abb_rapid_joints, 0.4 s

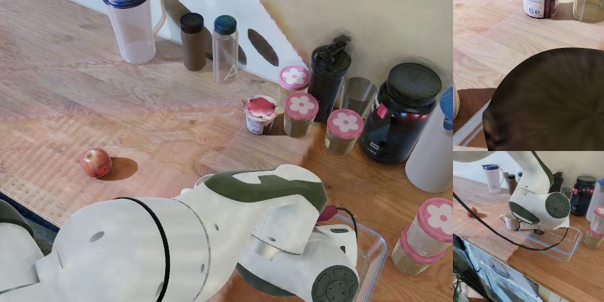R joints -6 -9 -22 -149 66 144 -73, 464 -150 50, 54 37 -75, 56 -83 -1, 73. Camera 41 -239 882, 52 28 -81, 48 -88 0
MoveAbsJ [-5.8,-8.6,-22.4,-149.0,66.5,144.2,-72.5], vmax, fine, tool0;
g_MoveTo 73.5;

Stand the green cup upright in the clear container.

MoveAbsJ [-5.4,-6.6,-22.6,-148.6,69.4,144.4,-75.4], vmax, fine, tool0;
g_MoveTo 69.5;
